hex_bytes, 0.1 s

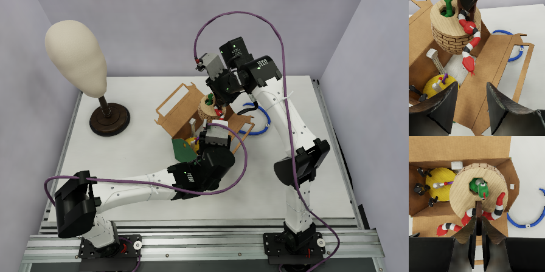R 52 669 555, -45 80 40, 61 -6 79, 7. L 43 713 433, 16 19 97, 99 -2 -16, 39. Camera 952, 1 85 53, 100 -1 0

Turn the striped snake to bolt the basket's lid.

800800800800800800FFF7FB8048078028057F4958
